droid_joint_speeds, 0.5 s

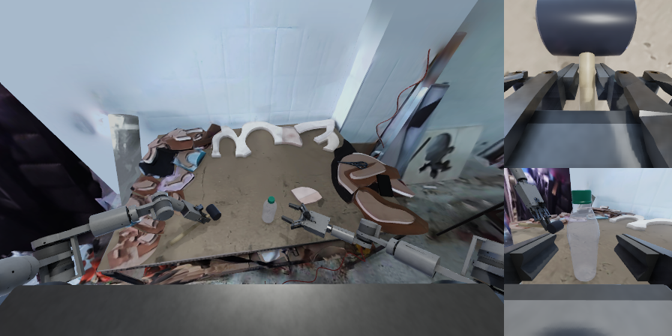R joints 104 -61 -129 -68 -9 -27 44, 531 -181 175, 54 82 -21, 84 -55 1, 73. L joints 67 71 -43 -79 -35 53 -7, 547 260 64, 21 -33 -92, -75 -66 6, 20. Torso joints 362. Base. Camera 106 2 950, 69 -1 -73, 0 -100 0

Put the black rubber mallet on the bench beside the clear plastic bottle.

[0.00, 0.00, 0.00, 0.00, 0.00, 0.00, 0.00, 0.00, -0.63, 0.47, 0.27, 0.68, -0.27, 0.01, 0.44, 1.00, 0.000, 0.000, 0.000, -0.005]
